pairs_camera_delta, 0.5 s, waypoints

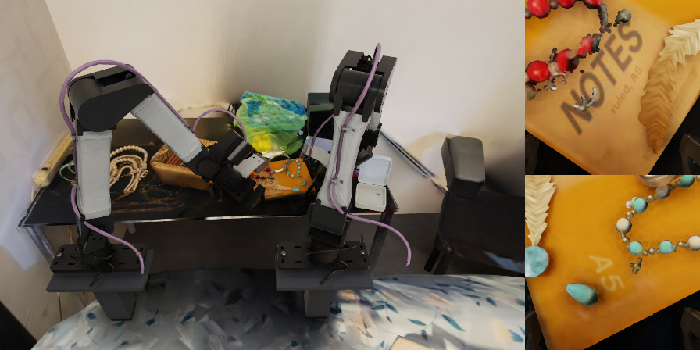R 142 24 1026, -60 47 65, 28 -63 72, 86. L -36 46 1001, 43 33 84, 69 48 -54, 88. Camera 713, -1 -75 -66

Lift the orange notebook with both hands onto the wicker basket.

R: position x=-3 y=+2 z=-1 rotation rx=-0.4 ry=-0.6 rz=+0.6 grip=+1 | L: position x=-1 y=+3 z=+1 rotation rx=-0.5 ry=+0.1 rz=-0.1 grip=+1
